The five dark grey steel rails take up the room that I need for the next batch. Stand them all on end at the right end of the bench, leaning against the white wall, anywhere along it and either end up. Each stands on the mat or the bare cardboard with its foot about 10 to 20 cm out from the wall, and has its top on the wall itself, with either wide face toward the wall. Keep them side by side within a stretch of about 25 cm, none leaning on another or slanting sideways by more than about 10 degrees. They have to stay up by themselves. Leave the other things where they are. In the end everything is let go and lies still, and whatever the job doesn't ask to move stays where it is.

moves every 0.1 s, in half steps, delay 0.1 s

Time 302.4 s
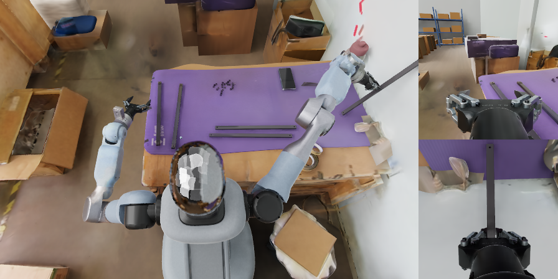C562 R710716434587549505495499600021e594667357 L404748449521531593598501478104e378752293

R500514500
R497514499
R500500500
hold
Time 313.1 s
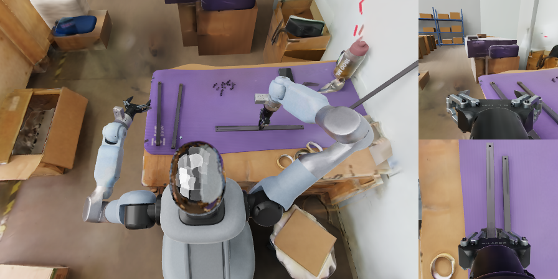C562 R566756401490599497501503600021e603640330 L404748449521531593598501478104e378752293

R569468514501500487490
R570468516503500486490
R570468516503500486490
R568466512501500487490
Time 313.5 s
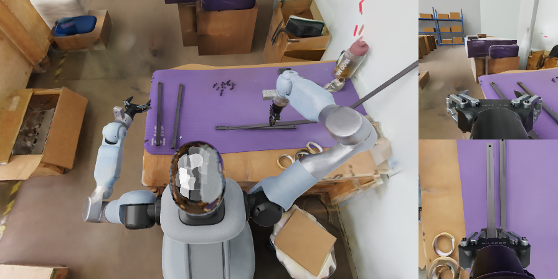C562 R579750403499600498501502600021e602637327 L404748449521531593598501478104e378752293

R569466514503500486490
R570466516503500486490
R569466514502500484490
R569466514502500484490
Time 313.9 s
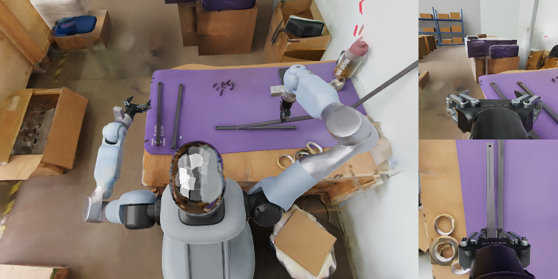C562 R593744405509600498500502600021e601635326 L404748449521531593598501478104e378752293

R566466513503498486490
R570466512503500486490
R570466512500500485490e473478503
R569466514502500484490e468478507
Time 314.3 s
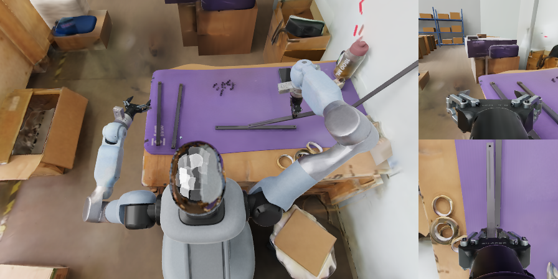C562 R607738407520598498499502600021e599632325 L404748449521531593598501478104e378752293

R570466516504500483490
R572466511502500484490
R570464512502500484490
R571464513502500484490
